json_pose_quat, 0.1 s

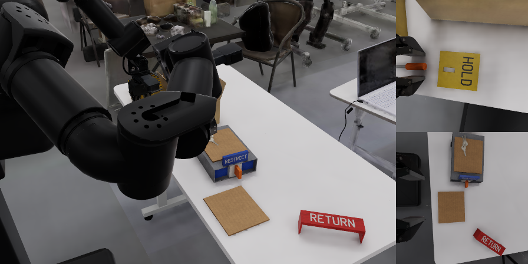R 360 -201 283, 27 0 -96, 0 -100 0, 61. L 365 390 13, 0 0 -100, -98 -17 0, 34. Camera 39 -869 761, 34 75 -56, 91 -42 0
{"right": {"position": [0.360, -0.201, 0.283], "rotation": [0.001, 0.991, -0.002, 0.135], "gripper": 0.061}, "left": {"position": [0.365, 0.390, 0.013], "rotation": [0.001, 0.766, -0.643, 0.000], "gripper": 0.034}}

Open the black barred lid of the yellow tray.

{"right": {"gripper": 0.060}, "left": {"position": [0.364, 0.390, 0.026], "rotation": [0.002, 0.766, -0.642, 0.001], "gripper": 0.035}}
